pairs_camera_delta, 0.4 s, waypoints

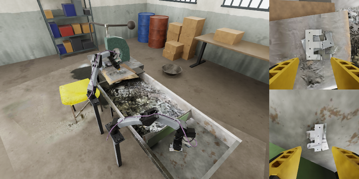R 347 449 1062, 6 78 62, -34 60 -72, 74. L -214 -270 1653, 43 65 62, 48 42 -77, 74. Camera 1067, 0 -78 -62

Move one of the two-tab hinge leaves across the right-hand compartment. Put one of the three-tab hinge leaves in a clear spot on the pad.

R: position x=-16 y=+21 z=+28 rotation rx=+2.1 ry=-2.8 rz=+3.2 grip=-1 | L: position x=-2 y=+29 z=+18 rotation rx=-4.3 ry=-0.8 rz=+1.7 grip=-1
